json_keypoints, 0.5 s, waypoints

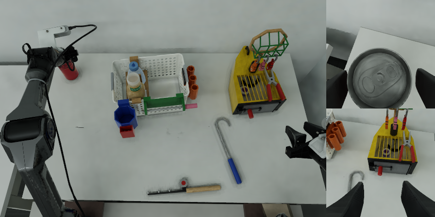R 235 -305 267, 80 17 -58, 20 -98 0, 41. L 572 418 124, 60 18 -78, 29 -96 0, 75. Camera 3 14 854, 44 3 -90, 2 -100 -3
{"right": {"points": [138.8, -325.3, 336.1, 228.7, -275.4, 267.2, 241.2, -335.2, 267.1]}, "left": {"points": [499.6, 396.2, 217.4, 585.8, 372.4, 124.3, 558.5, 463.7, 124.5]}}

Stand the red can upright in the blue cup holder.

{"right": {"points": [138.7, -325.3, 336.1, 228.6, -274.5, 267.4, 241.2, -335.6, 267.1]}, "left": {"points": [501.3, 398.5, 215.0, 584.8, 389.8, 123.3, 566.4, 452.2, 123.7]}}
